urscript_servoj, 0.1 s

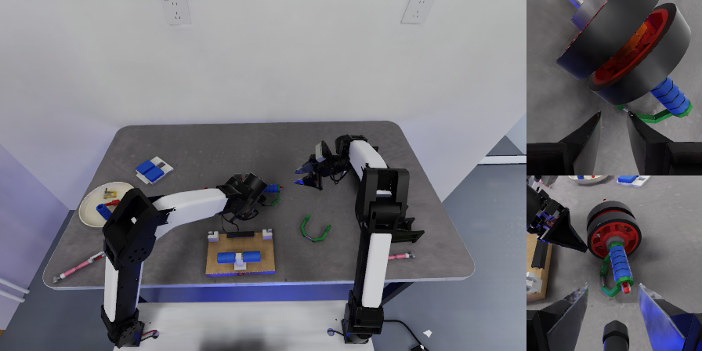R joints -2 124 102 -65 -60 -80, 435 -177 141, 7 86 -50, 98 -15 -14, 45. L joints -46 117 81 -22 -18 -83, 380 -26 67, 56 -16 -81, 52 -70 49, 24. Camera -126 -53 815, 64 -1 -76, -1 -100 0
servoj([-0.0321, 2.1600, 1.7765, -1.1360, -1.0518, -1.3912]) # right
rq_move(125) # right
servoj([-0.8080, 2.0335, 1.4176, -0.3870, -0.3161, -1.4522]) # left
rq_move(185) # left

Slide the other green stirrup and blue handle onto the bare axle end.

servoj([-0.0404, 2.0768, 1.6487, -0.9871, -1.0434, -1.1998]) # right
rq_move(121) # right
servoj([-0.8170, 1.9221, 1.3820, -0.5117, -0.3519, -1.4000]) # left
rq_move(174) # left
